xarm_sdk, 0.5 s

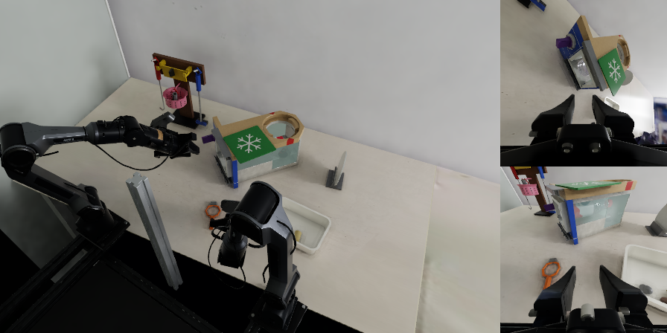R 195 -95 78, 83 29 -47, 31 -95 -3, 39. L 268 106 200, 57 -40 -72, 21 -77 60, 29. Camera -352 -370 993, 60 27 -75, 41 -91 0
right.set_servo_cartesian([195.0, -94.9, 78.2, -176.8, -61.7, 15.3])
right.set_gripper_position(332)
left.set_servo_cartesian([268.0, 106.0, 200.1, 140.0, -20.8, 32.0])
left.set_gripper_position(249)

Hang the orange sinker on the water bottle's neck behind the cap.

right.set_servo_cartesian([136.8, -59.1, 61.0, -178.8, -60.5, 19.7])
right.set_gripper_position(324)
left.set_servo_cartesian([266.9, 108.6, 202.1, 139.2, -20.5, 32.3])
left.set_gripper_position(259)
